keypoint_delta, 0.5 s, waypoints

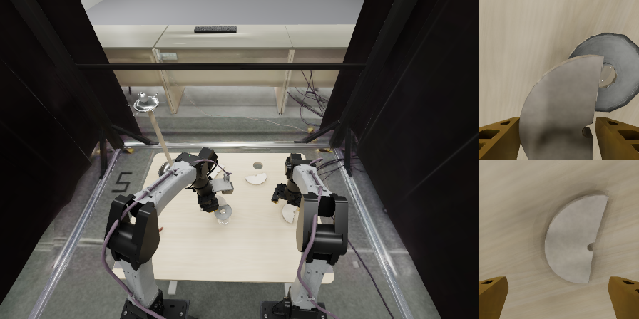R 191 765 402, 0 100 0, 93 0 -38, 77. L -114 720 398, 17 98 2, 29 -3 -96, 55. Camera 830, -1 76 64, 100 1 0

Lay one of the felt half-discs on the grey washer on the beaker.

R515518501505500498492500491 L507498504491501541517497465
